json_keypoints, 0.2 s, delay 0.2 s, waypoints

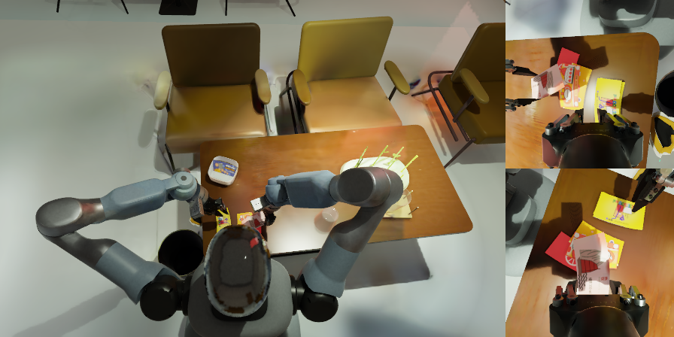R 333 -82 58, 4 15 -99, 91 40 9, 57. L 341 75 80, 0 -42 -91, -20 89 -41, 25. Camera -95 -15 1231, 50 -2 -87, -1 -100 2
{"right": {"points": [328.7, -99.8, 177.0, 297.9, -98.0, 54.8, 368.1, -66.7, 61.9]}, "left": {"points": [340.8, 126.0, 188.4, 336.6, 95.4, 70.2, 345.5, 55.5, 88.8]}}

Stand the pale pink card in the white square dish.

{"right": {"points": [331.9, -95.7, 183.5, 310.2, -85.0, 61.3, 360.7, -43.4, 74.2]}, "left": {"points": [333.2, 136.5, 188.5, 327.9, 80.5, 80.3, 336.0, 46.2, 106.5]}}
